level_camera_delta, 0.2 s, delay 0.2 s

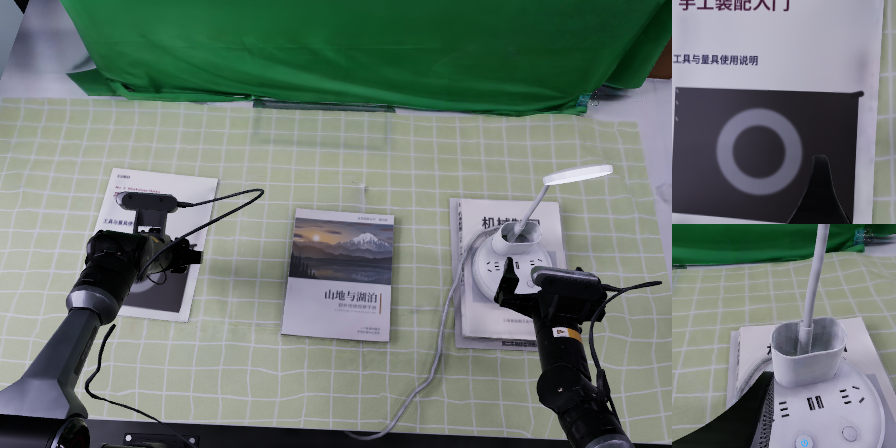R 326 796 249, 14 48 87, 99 -1 -16, 99. L -277 853 297, -5 94 34, 100 7 -6, 44. Camera 949, 1 93 38, 100 -1 0

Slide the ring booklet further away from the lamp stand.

R492511495495497502501 L502499496499501499501
